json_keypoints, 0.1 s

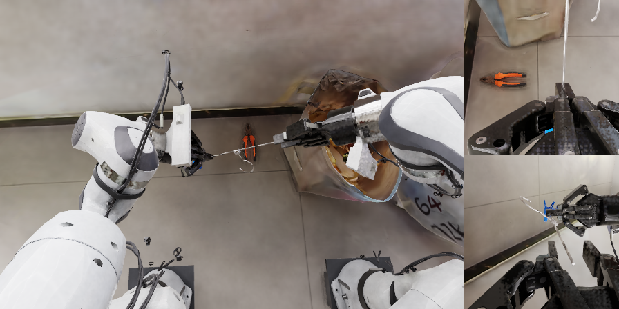R 368 -42 522, -1 81 -59, 0 59 81, 34. L 373 141 384, 0 -64 -77, -100 0 0, 3. Camera 172 82 1163, 25 -1 -97, -4 -100 0
{"right": {"points": [369.3, -138.6, 592.9, 368.2, -57.3, 500.7, 368.0, -25.8, 544.1]}, "left": {"points": [372.8, 218.6, 475.7, 361.9, 141.4, 383.7, 384.9, 141.5, 383.8]}}

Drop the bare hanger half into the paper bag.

{"right": {"points": [369.4, -138.8, 593.0, 368.7, -56.6, 501.9, 368.4, -26.8, 542.9]}, "left": {"points": [372.8, 218.5, 475.7, 363.1, 141.4, 383.7, 383.6, 141.4, 383.8]}}
